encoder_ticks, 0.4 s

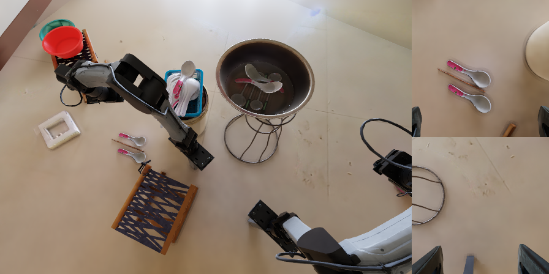R joints -13 77 97 -85 -5 -13, 270 -277 669, 44 -1 -90, 1 -100 2, 59. L joints 111 106 82 -54 16 60, -95 612 466, 19 29 -94, 76 -65 -5, 93. Camera -133 11 1169, 25 24 -94, 69 -72 0
1899,2923,3157,1083,1991,1905,59,3307,3257,2983,1434,2230,2735,93

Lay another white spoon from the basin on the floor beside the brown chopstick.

1899,2923,3157,1083,1991,1905,60,3124,3183,3108,1184,2273,2845,93
